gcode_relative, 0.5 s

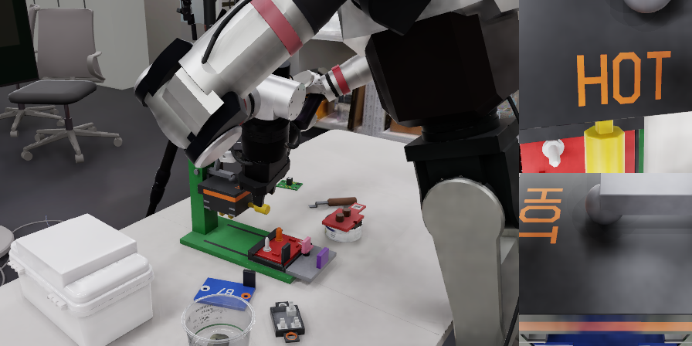R 348 -21 116, -6 81 -58, 100 8 0, 30. L 253 51 149, 19 -24 -95, 8 -96 26, 32. Camera -308 795 590, 56 -73 -39, -79 -61 0

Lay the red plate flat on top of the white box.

T1 G91 G1 X0.4 Y0.2 Z0.1 A-0.2 B0.0 C0.5 S40.4
T2 G91 G1 X0.0 Y0.0 Z0.0 A0.0 B0.0 C0.0 S32.5
